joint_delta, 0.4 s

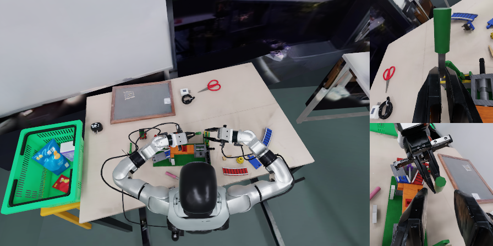R joints -52 -78 37 -17 64 5 42, 284 -47 261, 26 93 -26, 92 -15 36, 29. L joints -57 72 -52 -20 -47 5 -25, 309 15 210, 38 -88 -29, -84 -20 -50, 6. Camera -153 31 1095, 51 2 -86, -1 -100 -2

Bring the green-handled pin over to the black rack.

R456561528505477548473501 L500500500500500499500494
